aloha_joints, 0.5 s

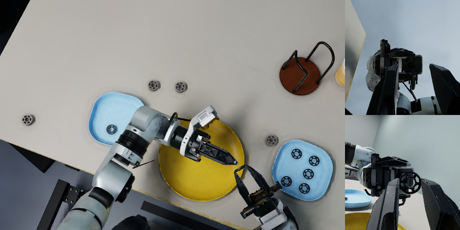R joints -13 -13 -8 19 31 -39 73, 275 -81 155, 41 79 45, 77 -57 28, 23. L joints -57 9 -1 44 -37 77 -72, 288 -50 157, -5 -98 17, -21 18 96, 35. Camera 89 -7 1017, 27 12 -96, 41 -91 0
[-0.990, 0.161, -0.019, 0.760, -0.644, 1.340, -1.261, 0.43, -0.225, -0.219, -0.146, 0.330, 0.537, -0.683, 1.281, 0.28]

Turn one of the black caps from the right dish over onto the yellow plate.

[-0.988, 0.162, -0.022, 0.759, -0.652, 1.341, -1.260, 0.44, -0.225, -0.212, -0.131, 0.324, 0.532, -0.687, 1.274, 0.16]
